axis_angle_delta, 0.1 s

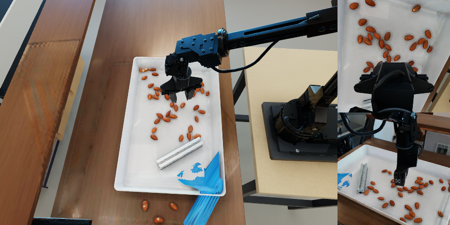R 302 -43 67, -1 0 -100, -97 -25 1, 28. Camera 320 241 541, 2 -44 -90, -100 -4 0

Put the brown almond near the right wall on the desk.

position: -0.6 -4.1 -0.2; rotation: 0.01 -0.04 -1.00 5.0; gripper: 2.9
